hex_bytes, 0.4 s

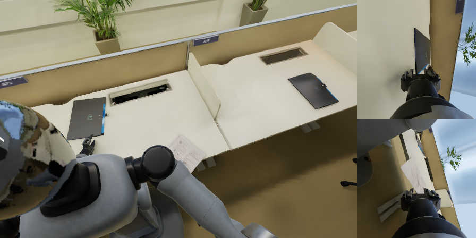R 96 1018 226, -40 37 84, 13 -88 45, 43. L -547 1033 486, -9 44 90, -4 -90 43, 45. Camera 1066, 1 85 53, 100 -1 0

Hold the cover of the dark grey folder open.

78776B8646B98985EE9096D389A84B80B8C97A18D7
